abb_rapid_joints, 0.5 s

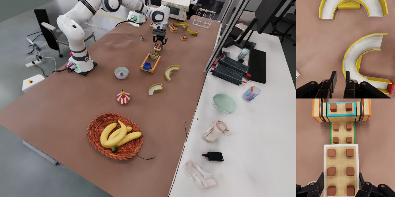R joints 67 57 -24 -65 13 111 132, 463 40 56, 3 -23 -97, -99 -10 -1, 64. L joints -27 31 46 -112 -28 131 72, 583 706 120, 0 0 -100, -59 -80 0, 21. Camera 851 -1151 851, -20 55 -81, 90 43 7
T_ROB_R: MoveAbsJ [67.4,57.4,-23.7,-64.8,12.7,111.4,132.4], vmax, fine, tool0;
T_ROB_R: g_MoveTo 63.7;
T_ROB_L: MoveAbsJ [-27.1,30.5,45.7,-112.2,-27.9,130.9,71.7], vmax, fine, tool0;
T_ROB_L: g_MoveTo 20.7;

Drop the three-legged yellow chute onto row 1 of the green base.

T_ROB_R: MoveAbsJ [67.5,57.1,-23.7,-65.8,13.0,112.2,132.2], vmax, fine, tool0;
T_ROB_R: g_MoveTo 23.5;
T_ROB_L: MoveAbsJ [-26.5,31.4,44.9,-112.5,-28.8,131.9,72.2], vmax, fine, tool0;
T_ROB_L: g_MoveTo 20.9;
